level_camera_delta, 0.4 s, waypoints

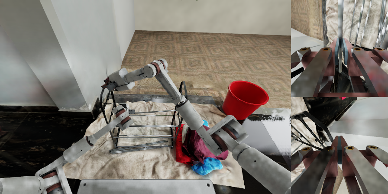R -207 454 531, -70 58 43, -49 -82 30, 0. L -114 701 550, 0 82 58, 7 57 -82, 8. Base. Camera 1051, 0 71 71, 100 0 0

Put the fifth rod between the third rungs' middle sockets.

R500500500 L497508506500501499492 B500500500
